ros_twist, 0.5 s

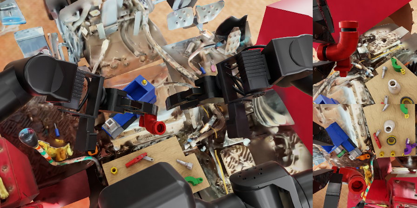R 318 -180 424, 31 54 -78, 6 81 58, 47. L 336 -109 410, -14 -69 -71, 57 53 -63, 36. Camera 7 4 1167, 41 -16 -90, -38 -93 0

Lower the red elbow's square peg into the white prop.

right_twist: {linear: {x: -0.092, y: 0.058, z: 0.034}, angular: {x: -0.10, y: 0.23, z: -0.04}}
right_gripper: {position: 0.047}
left_twist: {linear: {x: -0.030, y: -0.014, z: -0.029}, angular: {x: -0.07, y: 0.09, z: 0.23}}
left_gripper: {position: 0.000}
